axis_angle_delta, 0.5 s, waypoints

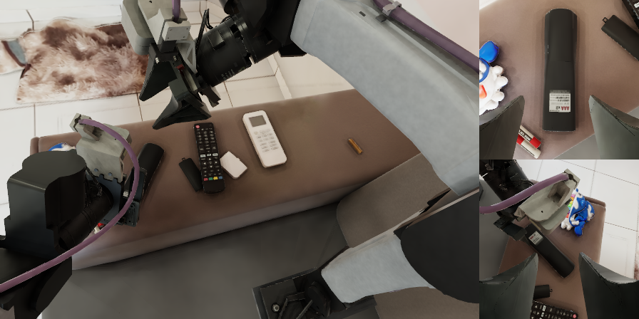R 297 -2 255, -9 89 -45, 96 20 20, 43. L 270 76 76, 69 -41 -60, -51 -86 0, 68. Camera 55 1 586, 38 -26 -89, -29 -95 16

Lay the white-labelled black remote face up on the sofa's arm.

right position: -0.2 0.0 0.1; rotation: 0.69 0.60 -0.39 0.6; gripper: 4.3
left position: -0.8 0.2 -1.5; rotation: 0.47 0.86 -0.18 2.7; gripper: 6.7
